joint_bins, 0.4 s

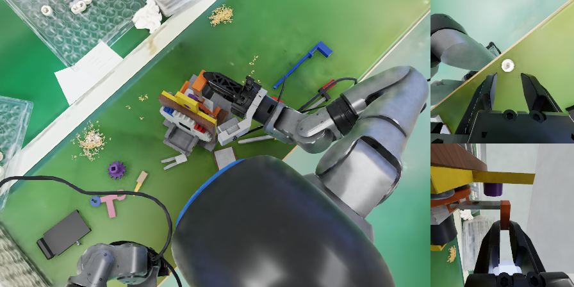R joints -18 -66 67 -41 -32 52 -38, 265 -137 196, 97 26 1, -1 2 100, 12. L joints -54 77 -77 -29 51 -65 -56, 89 192 53, -21 15 -97, 60 80 -1, 35. Camera 91 14 765, 14 -13 -98, -69 -72 0

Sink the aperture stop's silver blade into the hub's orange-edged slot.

128 131 128 134 129 124 125 0 128 128 128 128 128 128 128 115
